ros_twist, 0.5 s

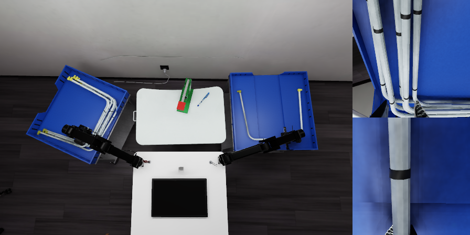R 151 -824 -22, 0 -12 -99, -100 0 0, 13. L 254 676 139, 29 -10 -95, 45 89 4, 25. Camera 6 3 1712, 20 1 -98, -3 -100 -2

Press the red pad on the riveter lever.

right_twist: {linear: {x: -0.053, y: 0.010, z: 0.141}, angular: {x: 0.00, y: 0.00, z: 0.00}}
right_gripper: {position: 0.000}
left_twist: {linear: {x: -0.001, y: -0.063, z: 0.081}, angular: {x: 0.00, y: -0.01, z: -0.01}}
left_gripper: {position: 0.026}
